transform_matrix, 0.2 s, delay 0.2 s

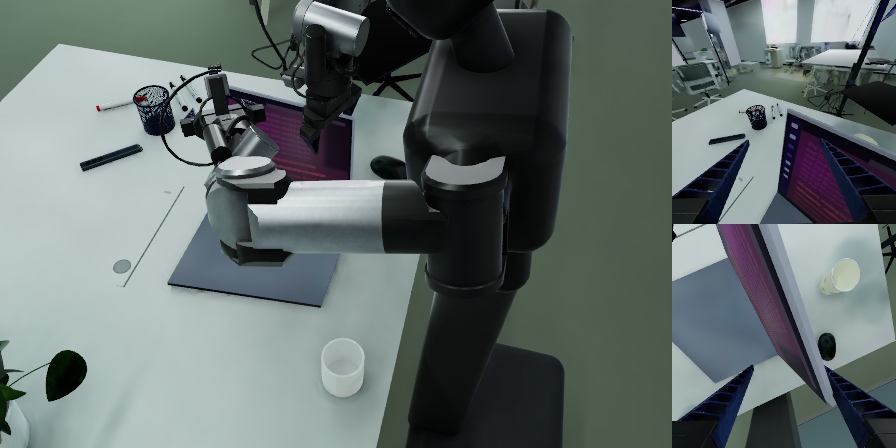R 285 -203 216, 11 -16 -98, -40 -91 10, 97. L 526 -194 253, 54 -81 -23, -84 -55 -2, 102. Camera 24 702 1047, 17 -62 -76, -97 -26 0
right matrix: 0.909 -0.402 0.111 0.285 -0.383 -0.910 -0.159 -0.203 0.165 0.103 -0.981 0.216; gripper: 0.097
left matrix: 0.113 -0.836 0.538 0.526 -0.200 -0.549 -0.811 -0.194 0.973 -0.015 -0.229 0.253; gripper: 0.102

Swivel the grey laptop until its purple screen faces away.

right matrix: 0.913 -0.394 0.108 0.288 -0.378 -0.915 -0.142 -0.200 0.154 0.089 -0.984 0.220; gripper: 0.103
left matrix: 0.118 -0.845 0.522 0.505 -0.200 -0.535 -0.821 -0.182 0.973 -0.008 -0.232 0.262; gripper: 0.103
